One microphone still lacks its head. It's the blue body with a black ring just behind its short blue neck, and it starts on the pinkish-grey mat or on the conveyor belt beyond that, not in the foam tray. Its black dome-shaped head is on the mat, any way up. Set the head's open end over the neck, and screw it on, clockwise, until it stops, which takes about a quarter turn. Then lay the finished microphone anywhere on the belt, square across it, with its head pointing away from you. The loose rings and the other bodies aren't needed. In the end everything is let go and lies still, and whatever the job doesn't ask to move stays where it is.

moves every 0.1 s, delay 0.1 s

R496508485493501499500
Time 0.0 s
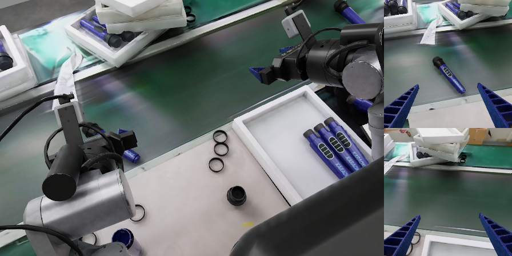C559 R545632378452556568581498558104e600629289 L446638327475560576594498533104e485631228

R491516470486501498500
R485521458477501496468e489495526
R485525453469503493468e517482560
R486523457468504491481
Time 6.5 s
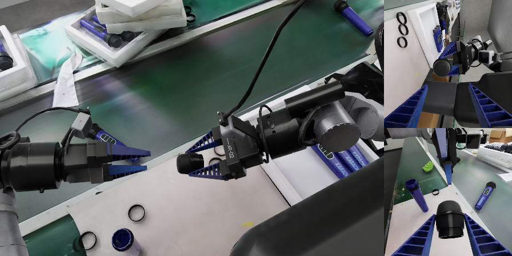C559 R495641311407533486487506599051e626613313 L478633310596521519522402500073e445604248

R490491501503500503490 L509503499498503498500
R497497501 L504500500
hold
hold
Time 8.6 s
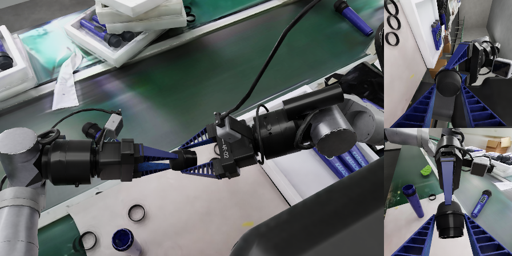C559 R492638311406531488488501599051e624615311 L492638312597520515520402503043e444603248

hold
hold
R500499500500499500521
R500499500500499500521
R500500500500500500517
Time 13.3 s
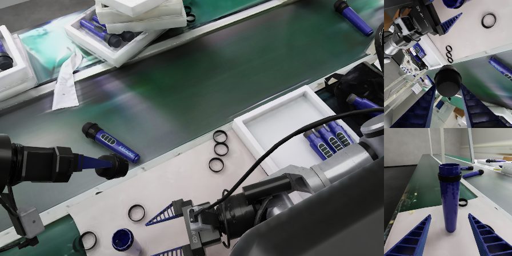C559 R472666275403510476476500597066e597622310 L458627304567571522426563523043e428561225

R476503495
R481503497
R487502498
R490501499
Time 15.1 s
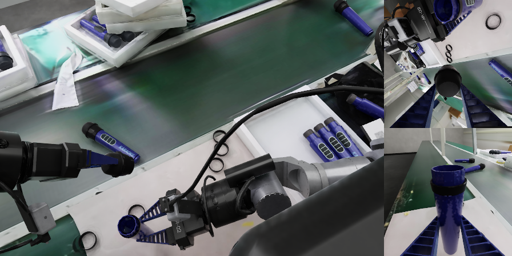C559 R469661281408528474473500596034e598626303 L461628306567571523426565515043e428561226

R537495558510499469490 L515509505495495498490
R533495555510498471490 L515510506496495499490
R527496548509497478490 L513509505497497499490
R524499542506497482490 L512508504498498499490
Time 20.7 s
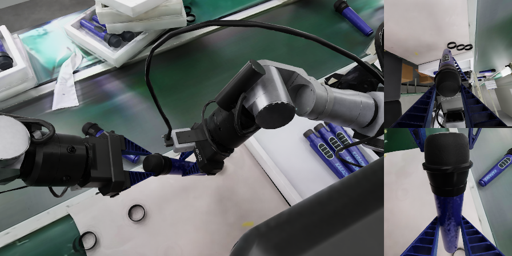C559 R492661315440578480469500595034e595614322 L478642311566571524483483597043e430579231

R498497500 L501501499518520507490
R498497500 L501501499518520507490
R498497500 L502502499518520506490
R498498500 L502502499518520506490
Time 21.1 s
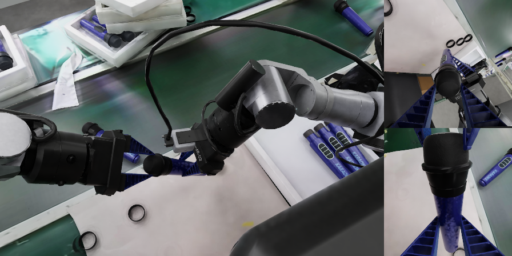C559 R492661315440578480469501595034e595614322 L478642311566571524515456589043e430581232

R497497500 L502502499518520506490
R498497500 L502503499518520507490
R498498500 L502502499518520507490
R497497499 L501502499519521507490
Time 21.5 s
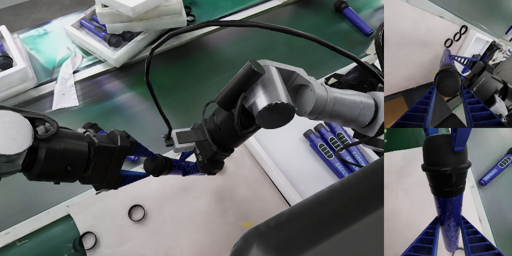C559 R492661315440578480469500595034e595614322 L478642311566571524544437565043e431583233

R498497499 L500500500500500500490
R498497499 L500500500500500500490
R498498499 L499500500505506502490
R498498499 L500500500502503501490
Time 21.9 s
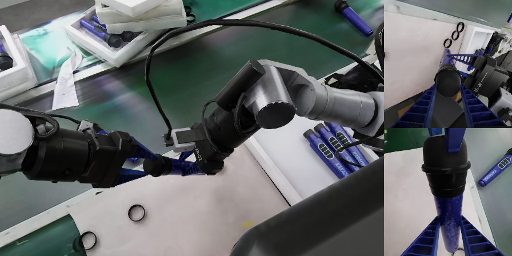C559 R491661315440577480469500595034e595614322 L478642311566571524552433553043e431584233

R499499499
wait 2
L500500500504504501490
L500501500507507502490
L500500500500500500490
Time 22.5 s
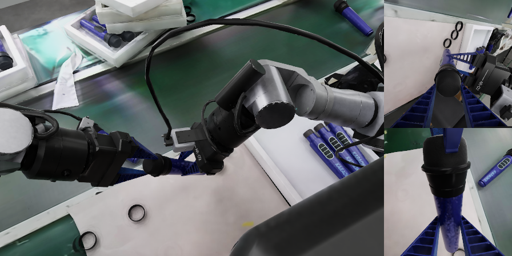C559 R491661315440577480469500595034e595614322 L478642311566571524556432547043e431584233

L500500500500500500490
hold
hold
hold
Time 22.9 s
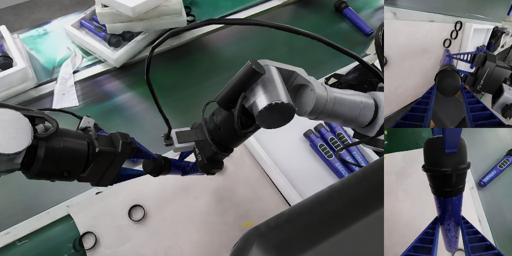C559 R491661315439577480469500595034e595614322 L478642311566571524557432546043e431584233

hold
L500500500500500500520
L500500500500500500520
L500500500500500500516
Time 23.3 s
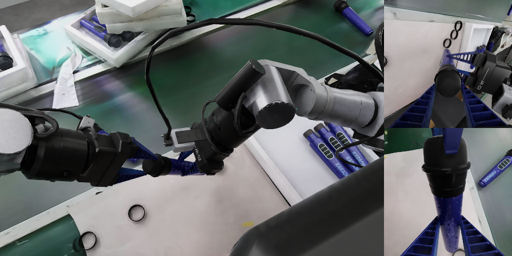C559 R491660315439577480469500595034e595614322 L478642311566571524557432546053e431584233

R503503504
R502503504
R502502502
R502502502
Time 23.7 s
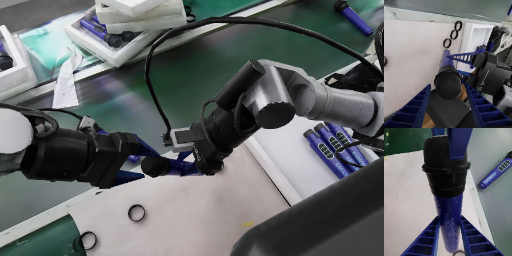C559 R490660315439577480469500595034e595614322 L478642311566571524557432546062e431584232

R502502501 L490488497
R502502501 L480476493
R509499515500504497490 L470464492
R516497528499507496490 L470458492
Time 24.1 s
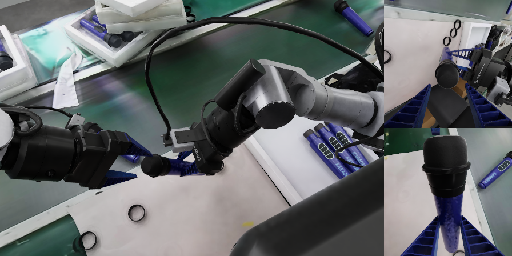C559 R491660315439577480470501595034e595614323 L473635309567571523557431546062e430580231

R519494547499519493490 L476466495501499501518
R521494557498529489490 L484475497501499501518
R518493559499534489490 L492487498500500500510
R517494558499537490490 L496495501
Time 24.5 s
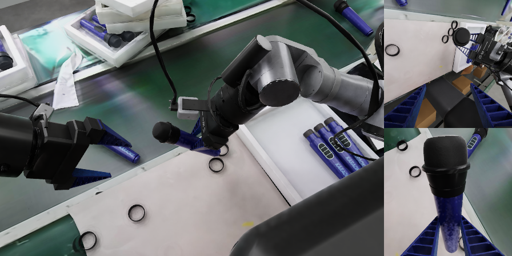C559 R498657334445583496502505600034e596611326 L465623306566571524557432546079e429573229

R516497554500538493490
R516498554502539494490
R517502553502538497490
R516503556503538499490
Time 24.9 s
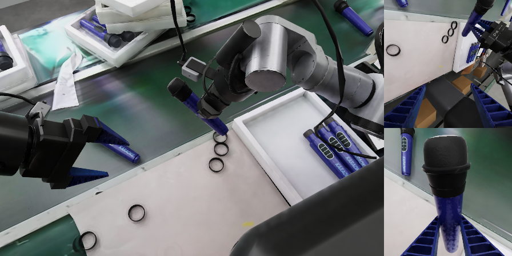C559 R505656357459588525556502583034e591609328 L465623306566571524557432546080e428573229

R518512557504535500490
R517516557505531502490
R516525547502518501490
R513530538500506500490
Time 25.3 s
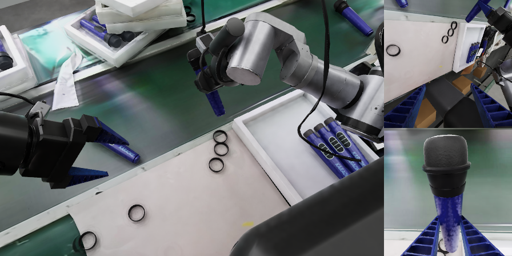C559 R511660380473585546587501549034e586609327 L465623306566571524557432546080e428573229

R510531525
R509528515
R505522506
R505518502
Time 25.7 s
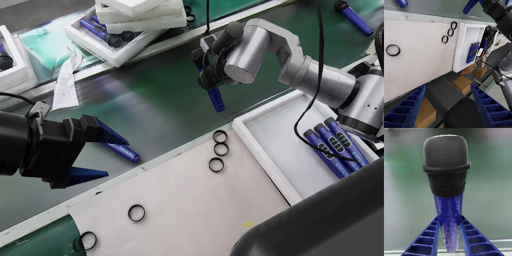C559 R513671390474585547588501547034e585609327 L465623306566571524557432546080e428573229

R504512501
R504508501
R502508504
R500510506
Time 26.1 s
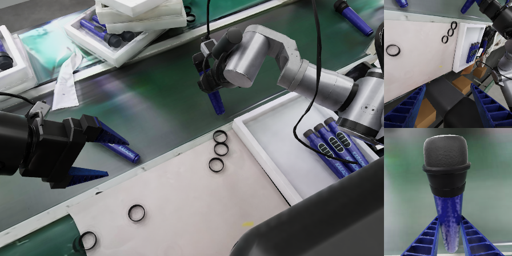C559 R513675390474585546589501546034e584609326 L465623306566571524557432546080e428573229

R498514510
R496519512
R498523511
R500525509
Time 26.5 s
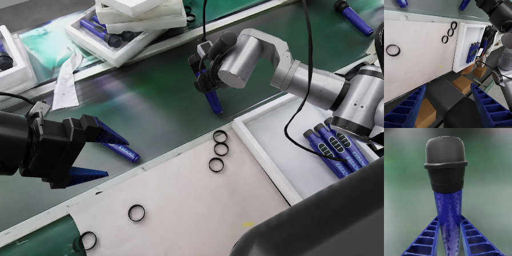C559 R511680394474584547588501547034e580608326 L465623306566571524557432546080e428573229

R502521504
R504517501
R505511500
R505506499
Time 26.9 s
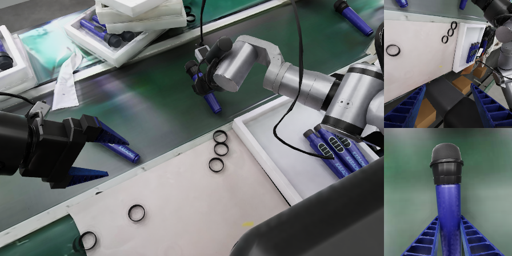C559 R509686397474584547589501547034e575606326 L465623306566571524557432546080e428573229

R504503499
R504503499
R504503500e502497503
R504503500e501497503
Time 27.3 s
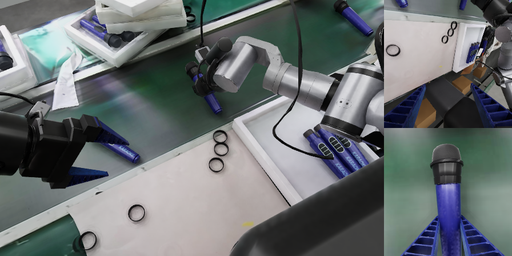C559 R509687396474585546589502546034e574606326 L465623306566571524557432546080e428573229

R504502501
R504501501
R504501501
R504501501
R504502501
R504502501
R504502501
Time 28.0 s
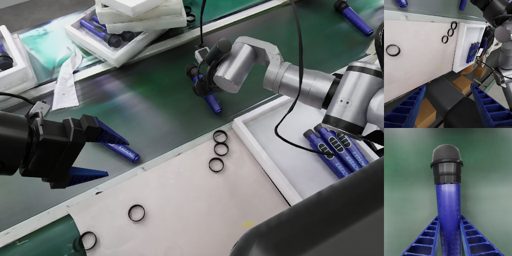C559 R510687396475585546589501547034e575606327 L465623306566571524557432546080e428573229

R503501501
R503501501
R503501501
R503501501
R503501501
R502501500
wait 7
R501503500
R500506500
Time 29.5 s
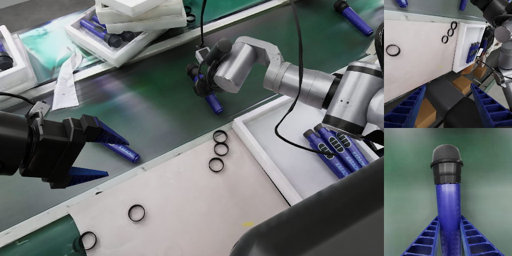C559 R510687396475585547589501546034e575606327 L465623306566571524557432546080e428573229

R500506500
R500503499
R499500499500500500529
R499500499500500500529
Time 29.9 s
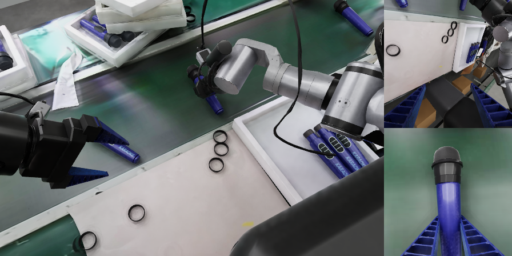C559 R511689397476585547589500546035e574606326 L465623306566571524557432546080e428573229

R499500499500500500524
R499500499500500500506
hold
R498500499
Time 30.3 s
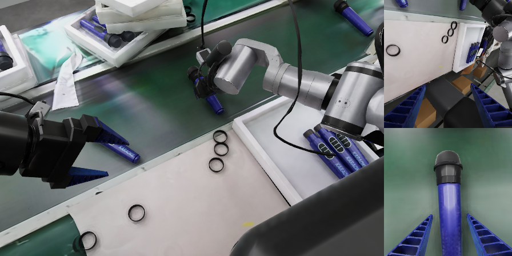C559 R511689397476585547589500546061e575606326 L465623306566571524557432546080e428573229

hold
R501484493
R504467488
R505454485
R505449482
R502459485
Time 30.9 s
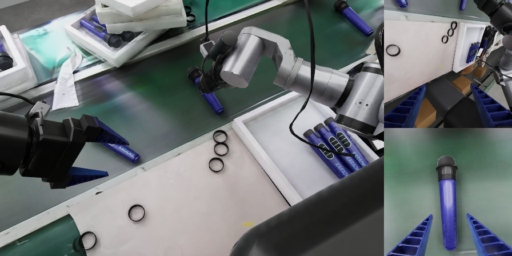C559 R514675392477585547589499545061e583608328 L465623306566571524557432546080e428573229

R500471489
R501487494
R499495499
hold
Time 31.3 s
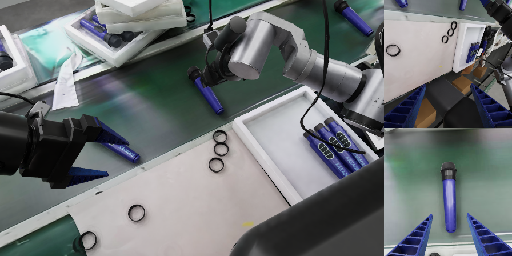C559 R515665388476585547589500546061e588607329 L465623306566571524557432546080e428573229

hold
hold
hold
hold
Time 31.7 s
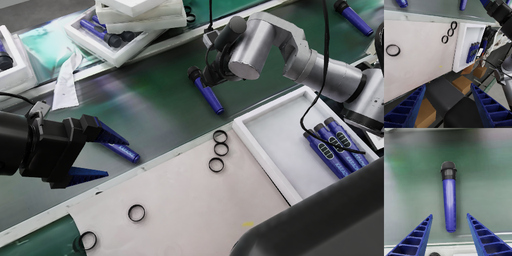C559 R515665388476585547589500546061e588607329 L465623306566571524557432546080e428573229

hold
hold
hold
hold
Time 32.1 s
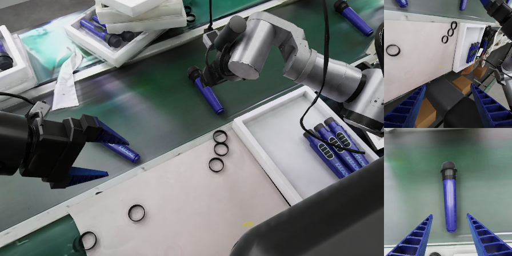C559 R515665388476585547589500546061e588607329 L465623306566571524557432546080e428573229

hold
hold
hold
hold
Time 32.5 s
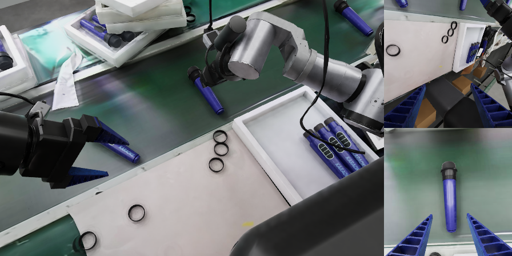C559 R515665388476585547589500546061e588607329 L465623306566571524557432546080e428573229

done
